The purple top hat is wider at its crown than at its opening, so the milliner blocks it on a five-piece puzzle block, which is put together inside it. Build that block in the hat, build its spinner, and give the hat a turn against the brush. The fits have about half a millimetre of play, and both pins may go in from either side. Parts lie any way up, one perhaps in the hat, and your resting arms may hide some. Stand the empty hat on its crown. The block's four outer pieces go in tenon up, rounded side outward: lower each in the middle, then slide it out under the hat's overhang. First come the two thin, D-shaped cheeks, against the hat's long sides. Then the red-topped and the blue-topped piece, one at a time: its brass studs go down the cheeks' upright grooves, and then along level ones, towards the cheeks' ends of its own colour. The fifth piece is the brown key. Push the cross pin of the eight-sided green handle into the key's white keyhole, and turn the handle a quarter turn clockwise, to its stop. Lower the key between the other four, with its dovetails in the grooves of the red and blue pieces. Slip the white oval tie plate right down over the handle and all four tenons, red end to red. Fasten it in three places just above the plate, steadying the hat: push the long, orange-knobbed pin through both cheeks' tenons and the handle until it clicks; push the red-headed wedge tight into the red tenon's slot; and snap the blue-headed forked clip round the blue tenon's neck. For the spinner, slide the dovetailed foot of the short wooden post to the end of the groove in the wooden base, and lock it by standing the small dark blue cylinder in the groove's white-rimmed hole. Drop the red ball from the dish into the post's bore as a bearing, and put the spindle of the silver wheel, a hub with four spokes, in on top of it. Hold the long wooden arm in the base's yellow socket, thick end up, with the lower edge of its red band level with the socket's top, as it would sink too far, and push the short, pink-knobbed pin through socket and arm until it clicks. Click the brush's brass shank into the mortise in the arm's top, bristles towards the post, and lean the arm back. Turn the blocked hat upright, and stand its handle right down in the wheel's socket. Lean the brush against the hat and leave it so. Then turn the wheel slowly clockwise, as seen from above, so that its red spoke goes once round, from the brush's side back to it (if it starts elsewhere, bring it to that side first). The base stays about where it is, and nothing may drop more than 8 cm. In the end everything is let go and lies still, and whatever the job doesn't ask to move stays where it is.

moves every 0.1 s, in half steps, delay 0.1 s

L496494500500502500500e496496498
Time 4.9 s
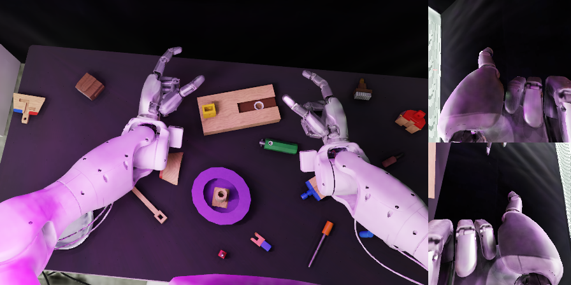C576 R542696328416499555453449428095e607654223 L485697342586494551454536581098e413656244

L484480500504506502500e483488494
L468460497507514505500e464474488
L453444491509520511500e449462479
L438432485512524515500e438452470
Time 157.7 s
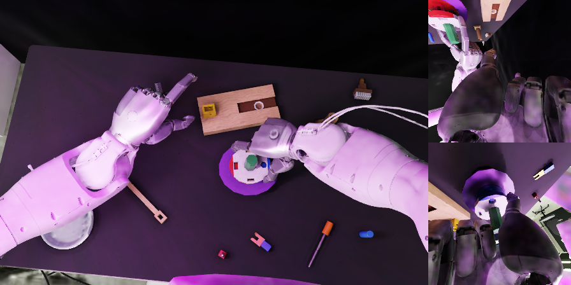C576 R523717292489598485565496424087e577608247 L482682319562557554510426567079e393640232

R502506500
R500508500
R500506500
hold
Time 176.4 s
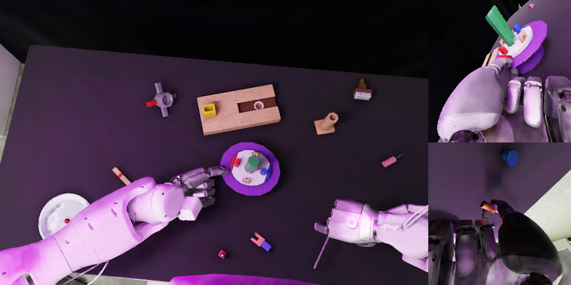C576 R568726254505600503585497448013e607603226 L504726289596504528497600495001e404668224

L497500512502514502500
L499500512502512502500
L499500510500512500500e503480528
L497500510500512500500e503476530
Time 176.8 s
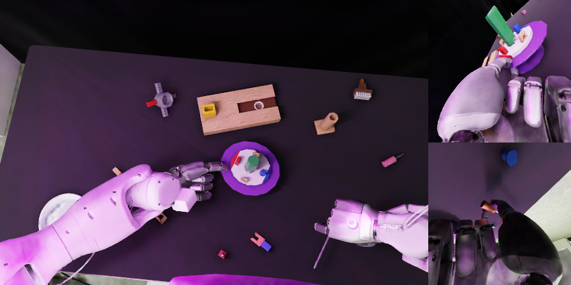C576 R568726254505600503585497448013e607603226 L504726290598505519496600495001e404667227

L497500510502512502500
L497500512502512502500
L499500510500508500500
L499500508500506500500
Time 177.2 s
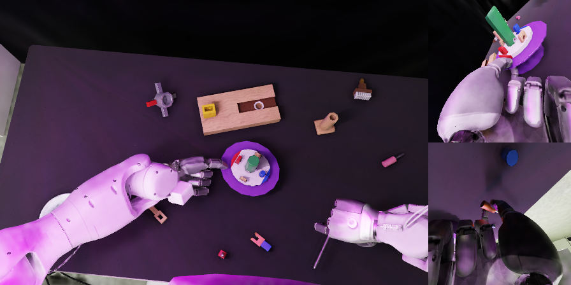C576 R568726254505600503585497448013e607603226 L504726292599505510496600496001e406663232

L499500510502510502500e507478529
L499500510502512502500e510472535
L499500512500512502500
L499500512500512500500
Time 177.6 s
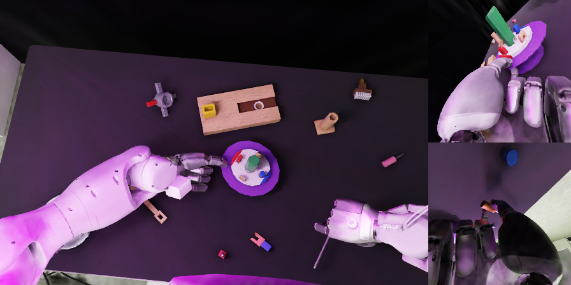C576 R568726254505600503585497448013e607603226 L505726293600505502495600496001e407660236

L499500508502508500500
L499502506e504484516
L498502504e501486512
L498500504
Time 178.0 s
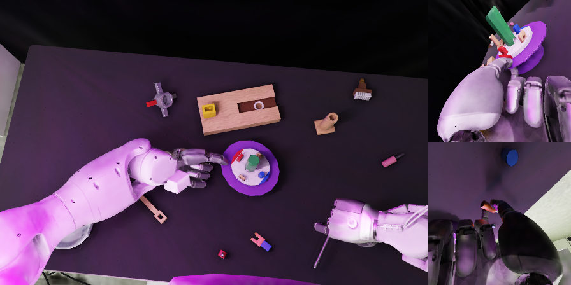C576 R568726254505600503585497448013e607603226 L505726294600505496495600496001e409659239

hold
L498502502
L498502502
L496500502
L496500502
L498502502
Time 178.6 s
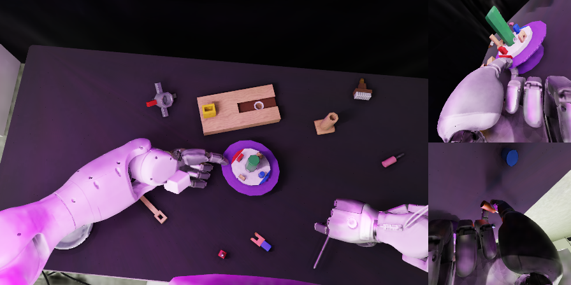C576 R568726254505600503585497448013e607603226 L505726294600505497495600497001e409658240

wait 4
L500500502500512500500
L504500502500524500500
L506500499500526500500
L506500497500528500500e532476537
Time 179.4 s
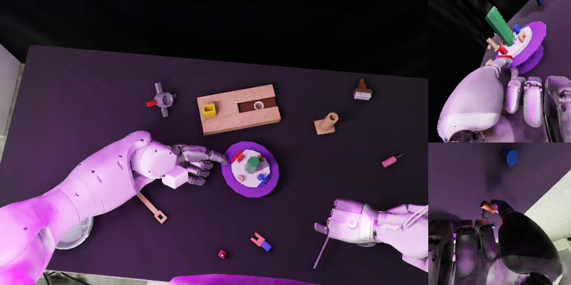C576 R568726254505600503585497448013e607603226 L505726294599504485495600497001e412658242

L504502498500516500500e521476530
hold
hold
hold
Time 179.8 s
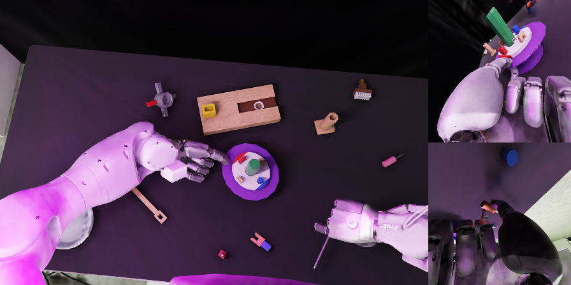C576 R568726254505600503585497448013e607603226 L506726294597504476495600497001e415655246

R504502518502502496490e497502506
R512506559503506490490e486508518
R514504607502512486490e475514531
R503494640502520486490e466520540
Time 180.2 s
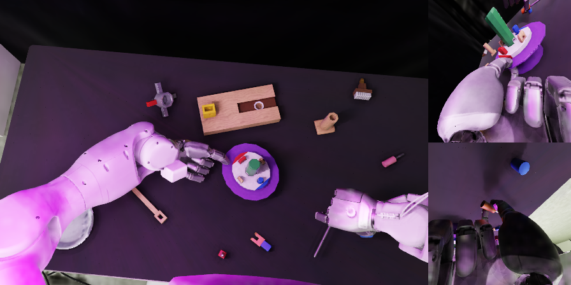C576 R570727263510599504583494444013e605604228 L506726294597504476495600497001e415655246

R482484653503524490490e461524545
R457474645500526498490e456528543
R441468623497524506490e460528539
R441470591495520511490e467524530
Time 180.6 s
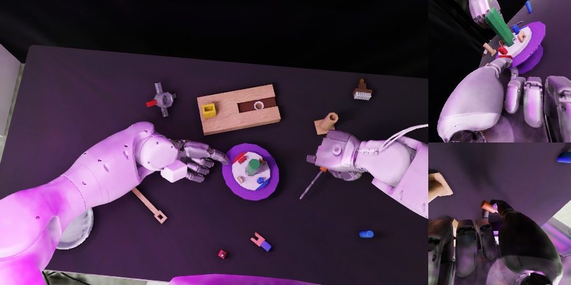C576 R563722297514599501569491428013e597610237 L506726294597504476495600497001e415655246

R459480553497512508490e480516516
R482492518e493506507
R496500502
hold
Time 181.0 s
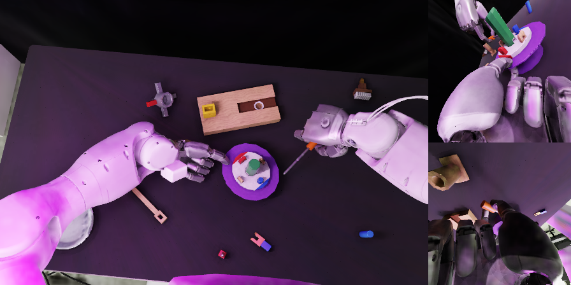C576 R558719303511599499566492425013e593613240 L506726294597504476495600497001e415655246

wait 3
R487504511498504504490e494512505
R463512534495510511490e484538516
R447518546492514517490e476558523
R456518535494512515490e480550516
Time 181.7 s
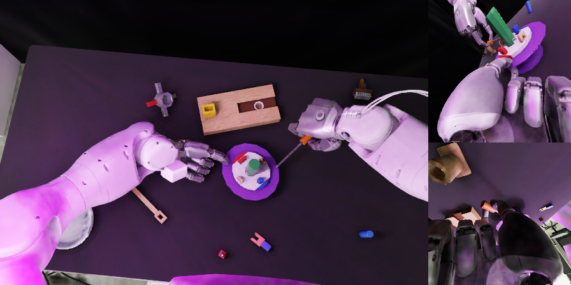C576 R553721308505600496562494422013e592617242 L506726294597504476495600497001e415655246

R481510514497506506490e491522507
R496502502
hold
hold
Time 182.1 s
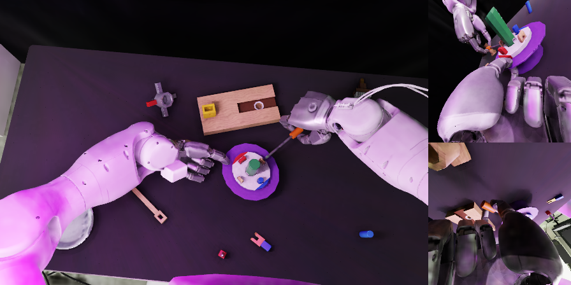C576 R549722312500600494559495420013e590622244 L506726294597504476495600497001e415655246

hold
R498500498
R496498496500500502490
R496498496
R496498496
R496500496
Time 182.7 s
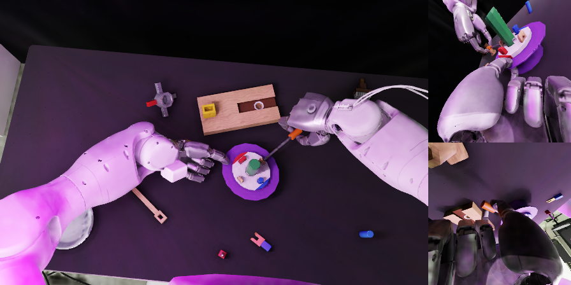C576 R548722311499600493559495420013e590622244 L506726294597504476495600497001e415655246

R496500498
R496500498
R496498496
R496498496
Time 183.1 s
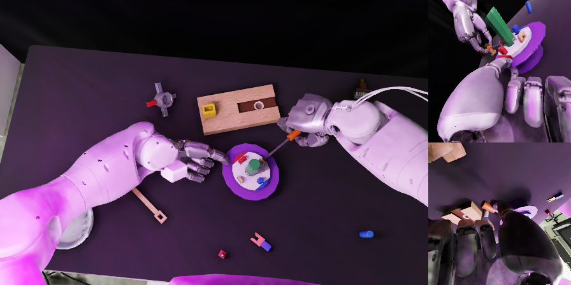C576 R547722310499600494559495420013e590621244 L506726294597504476495600497001e415655246

R496500496
R495500494
R498500496
hold
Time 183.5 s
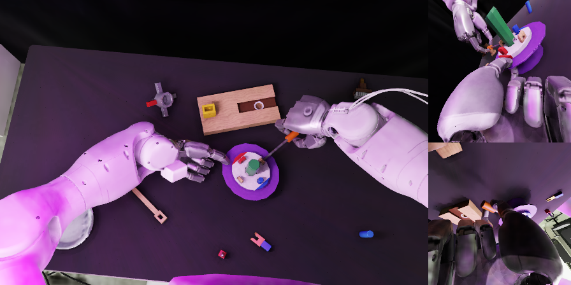C576 R546722309499600494559495420013e590621243 L506725294597504476495600497001e415655246

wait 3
R493500495
R485500488
R489500491502500500490
R491500493
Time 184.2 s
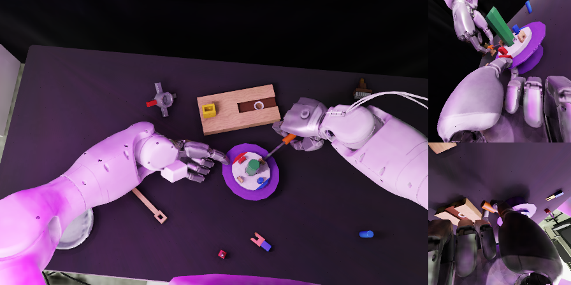C576 R544722307499600494559496420013e590620243 L506725294597504476495600497001e415655246

R489498491
R489498491
R491500493500500502490
R491500491
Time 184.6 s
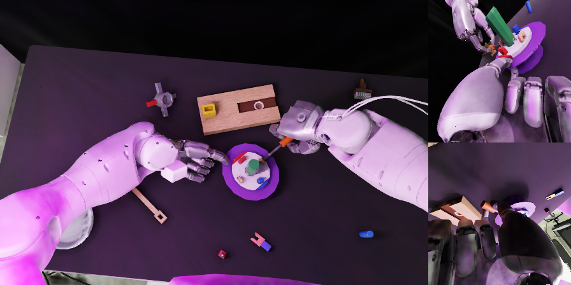C576 R542722306499600495559496419013e590619243 L506725294597504476495600497001e415655246

R489500491
R491498495
R491498495
R491500495
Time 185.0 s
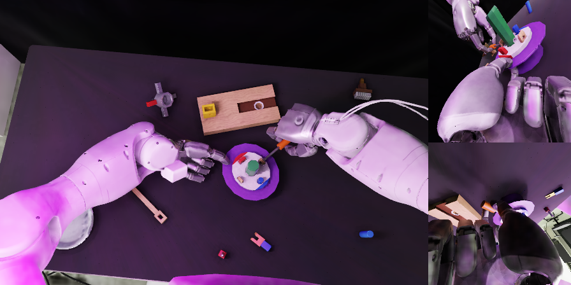C576 R541722304498600495559497419013e591619243 L506725294597504476495600497001e416655246

R491500495
R491500495
R493498495502498500490
R493498495
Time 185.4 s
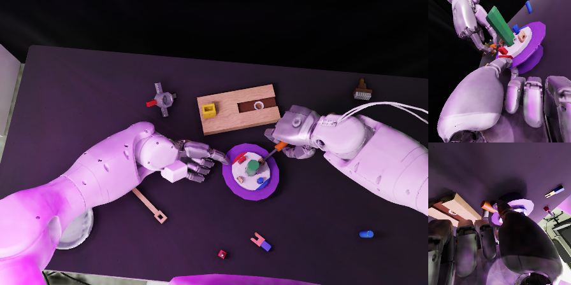C576 R539722303498600495559497420013e590618243 L506725294597504476495600497001e416655246

R494500497
R494500497
R493500495
R494500497
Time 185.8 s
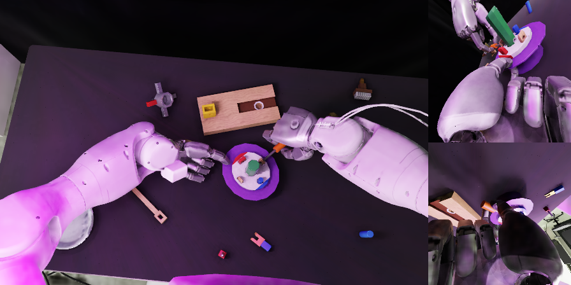C576 R538722302498600496559497420013e590618243 L506725294597504476495600497001e416655246

R494500497
R493500495
R493500495
R496500496
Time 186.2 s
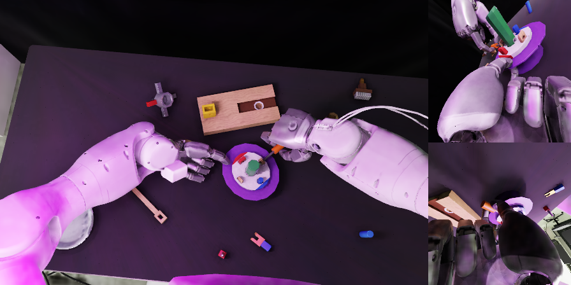C576 R537722302498600496559497420013e590617243 L506726294597504476495600497001e416655246

hold
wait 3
R493500495
R489500491
R493500495
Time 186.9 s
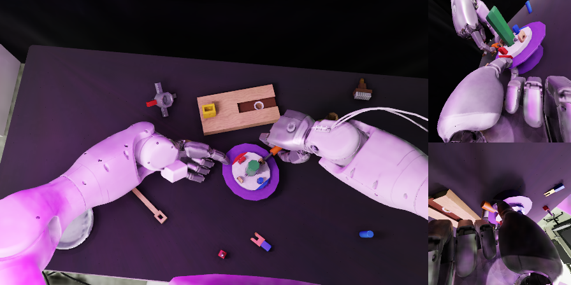C576 R536722301498600496560497420013e590617243 L506725294597504476495600498001e416655246

R496500496
R493498495498500498490
R491498495
R491500495
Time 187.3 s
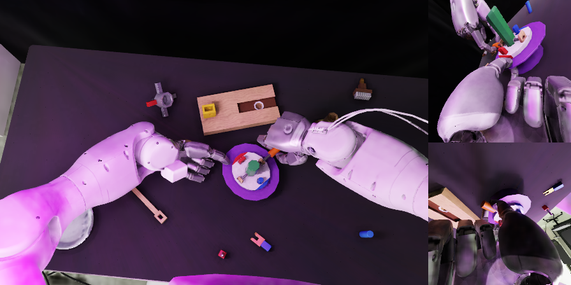C576 R535722299499600495560496420013e590617243 L506725294597504476495600498001e416655246

R493500495
R494500497
R496500496
R496500496498500498490
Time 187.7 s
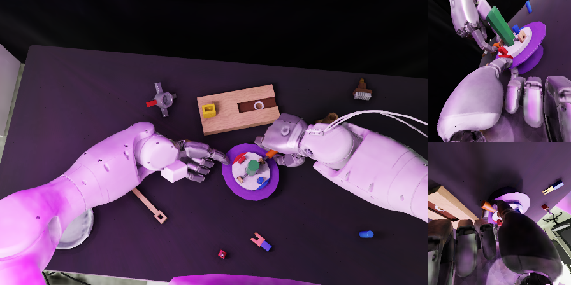C576 R533722299499600495560496420013e589616243 L506725294597504476495600498001e416655246

R493500495
R493498495
R493498495
R494500497
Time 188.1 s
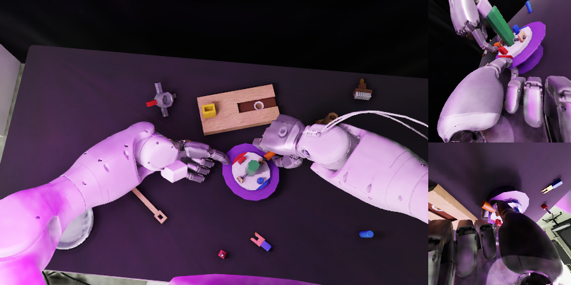C576 R532722298500600494560495420013e589616244 L506725294597504476495600498001e416655246

R494500497
R493500495498500500490
R493500495
R496500498
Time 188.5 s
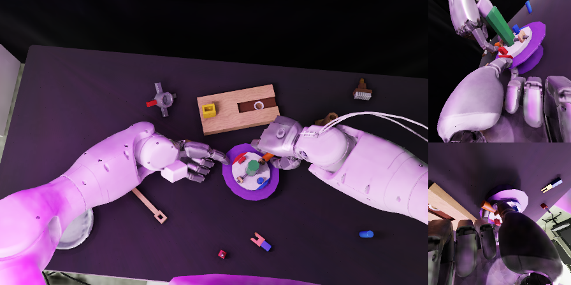C576 R531722297501600493560494420013e588616244 L506725294597504476495600498001e416655246

R498500498
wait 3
R498498498500500500517
R498498498500500500517
R498500498500498500512
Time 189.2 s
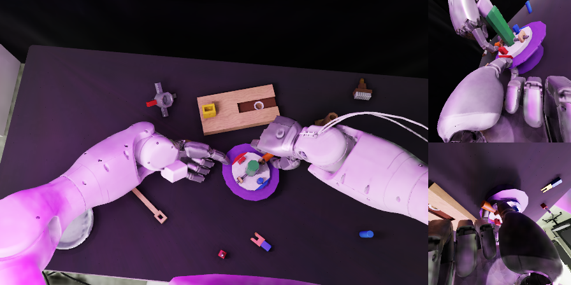C576 R531722296501600493560494420023e588616244 L506725294597504476495600498001e416655246

hold
hold
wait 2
R500488502
R500476502
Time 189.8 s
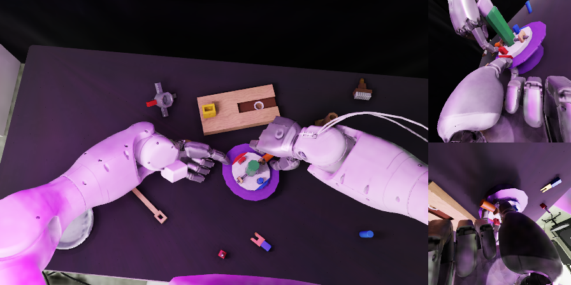C576 R531721296501600493561494421024e588615244 L506725294597504476495600498001e416655246

R500476500
R500476500
R502472502
R502470502
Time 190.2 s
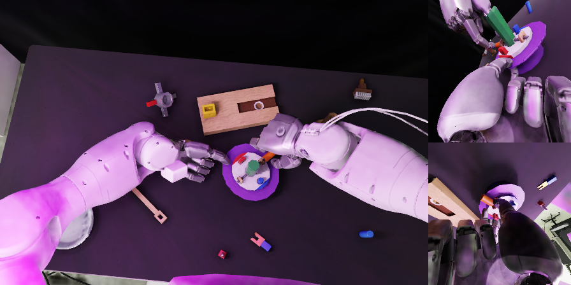C576 R531715297501600493561494421024e589611242 L506725294597504476495600498001e416655246

R500472500
R500474500
R500484500
R500496500
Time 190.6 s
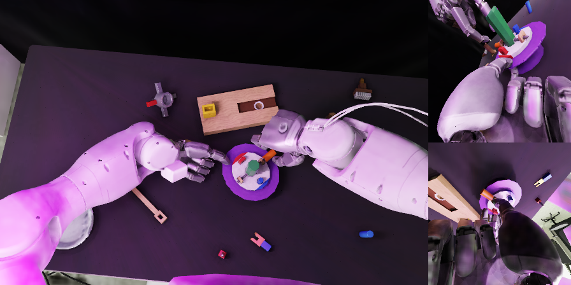C576 R531711297501600493561494421024e590608241 L506725294597504476495600498001e416655246

hold
hold
L498500500500500502514
L498500500500500502514
L498500500500500500509
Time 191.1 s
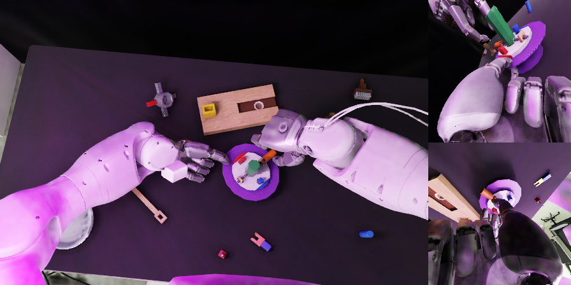C576 R531711297501600493561494421024e590608241 L506726294597505476494600497007e415655246

L500496502
hold
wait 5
L485500496e490494497
L458498486e470486487
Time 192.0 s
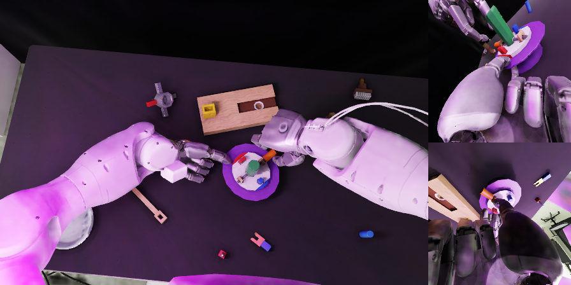C576 R531711297501600493561494421024e590608241 L505726293597505476495600497011e414654246

L452496485e464484484
L475498493e481490492
L496500498
hold
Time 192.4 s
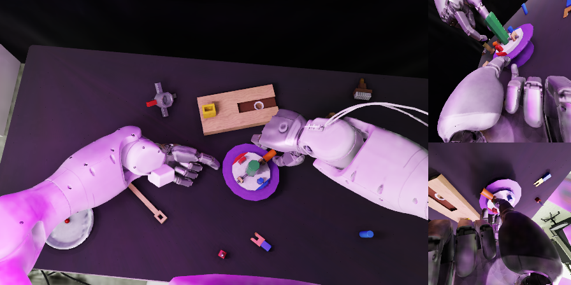C576 R531711297501600493561494421024e591608241 L499725291597505476495600497011e410652244

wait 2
R513494474492496505500e517494488
R541482417477488515500e552484462
R553468376468480524500e576478439
R537468397476484523500e561486447
